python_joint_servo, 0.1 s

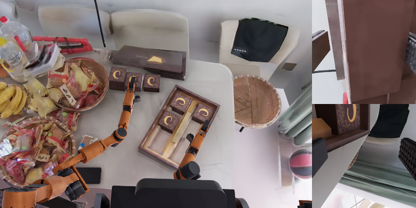R joints 102 -101 -124 -84 -61 70 -21, 474 -189 124, 81 -41 -42, 37 -21 91, 71. L joints -108 -92 143 -47 88 38 -28, 727 159 74, 96 -10 -27, -27 4 -96, 68. Camera -38 48 1364, 45 0 -89, 2 -100 2
right.servo_j([1.772, -1.770, -2.168, -1.470, -1.072, 1.220, -0.369])
right.gripper.move(0.071)
left.servo_j([-1.882, -1.601, 2.492, -0.819, 1.540, 0.656, -0.494])
left.gripper.move(0.068)

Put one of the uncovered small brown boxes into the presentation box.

right.gripper.move(0.073)
left.servo_j([-1.874, -1.597, 2.487, -0.852, 1.515, 0.656, -0.456])
left.gripper.move(0.063)
